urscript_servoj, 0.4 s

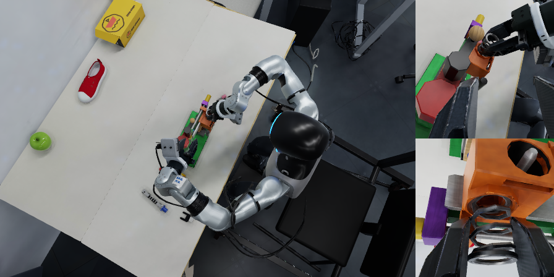R joints -99 -52 67 -16 -29 -29 72, 309 -26 166, 50 17 -85, -28 96 3, 27. L joints -102 77 -58 22 -67 61 -79, 302 121 292, 9 -88 -46, -84 -31 44, 39. Camera 156 274 1159, 11 -21 -97, -88 -47 0
servoj([-1.7200, -0.9027, 1.1675, -0.2718, -0.5043, -0.5052, 1.2545]) # right
rq_move(168) # right
servoj([-1.7723, 1.3503, -1.0200, 0.3885, -1.1647, 1.0727, -1.3751]) # left
rq_move(131) # left

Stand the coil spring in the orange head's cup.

servoj([-1.7428, -0.9097, 1.2129, -0.2813, -0.5044, -0.4811, 1.2301]) # right
rq_move(255) # right
rq_move(129) # left
